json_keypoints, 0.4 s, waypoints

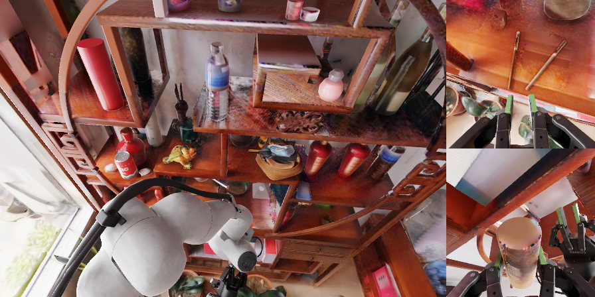R 293 -2 -18, 87 -31 38, 0 77 63, 50. L 400 72 67, 61 23 -76, 33 -95 -2, 28. Camera -57 65 1099, 69 5 -72, 8 -100 2
{"right": {"points": [189.2, 36.0, -64.1, 293.4, -28.9, -40.2, 293.3, 25.4, 4.3]}, "left": {"points": [326.7, 44.5, 157.6, 408.0, 49.5, 66.2, 392.4, 94.6, 67.3]}}

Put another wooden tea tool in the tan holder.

{"right": {"points": [189.2, 36.0, -64.3, 293.3, -13.5, -27.6, 293.2, 10.0, -8.3]}, "left": {"points": [339.5, 90.8, 124.0, 433.9, 87.2, 46.3, 424.2, 133.8, 46.9]}}
